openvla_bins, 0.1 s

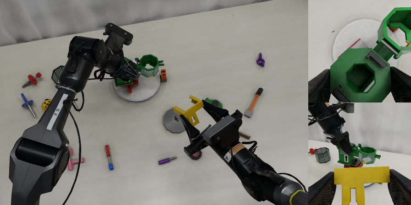R 101 26 841, -58 -65 49, 81 -53 25, 60. L -94 -102 982, 24 8 97, 84 47 -25, 67. Camera 986, 0 -42 -91

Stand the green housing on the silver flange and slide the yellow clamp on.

128 128 128 128 128 128 49 129 129 131 129 129 130 66
